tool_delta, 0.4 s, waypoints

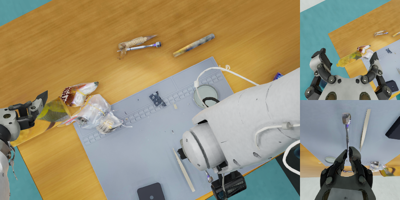R 103 877 98, -3 100 6, -90 0 -44, 5. L -268 701 184, -4 61 79, 100 3 2, 121. Camera 916, 0 97 24, 100 0 0

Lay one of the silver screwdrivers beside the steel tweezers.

R502500513500500500495
